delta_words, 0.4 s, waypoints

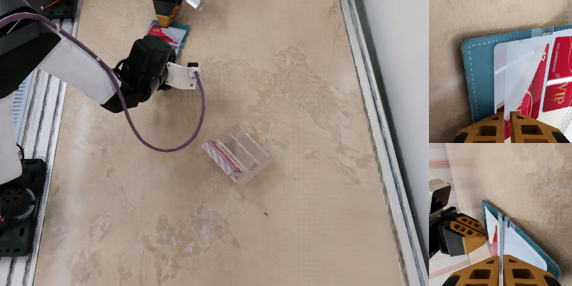R -104 712 585, 23 49 84, -14 87 -46, 0. L -124 735 713, -18 74 -65, -20 -68 -71, 0. Camera 753, 1 90 44, 100 -1 0

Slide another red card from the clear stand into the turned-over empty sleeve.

R left 1 away 4 tipaway 1 tipright 1
